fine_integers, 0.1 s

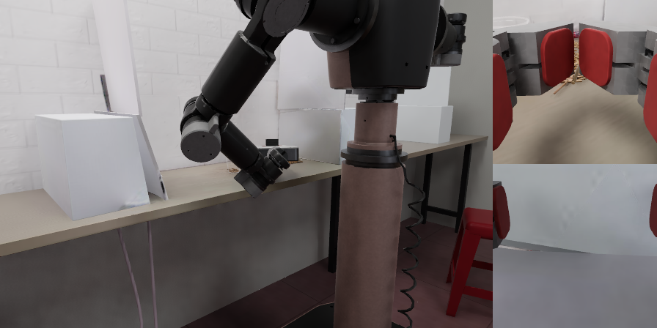R 420 -416 311, 31 1 -95, -95 0 -31, 106. L 441 -41 77, 77 -63 -9, -64 -77 -2, 8. Camera -456 808 258, 76 -62 -19, -64 -77 0
41997,-41591,31071,-20540,20410,-3182,10597,44148,-4114,7697,19125,-7079,17628,765

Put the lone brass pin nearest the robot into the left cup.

41939,-41707,30891,-20538,20410,-3195,10600,44717,-3158,8268,19226,-6977,17761,739
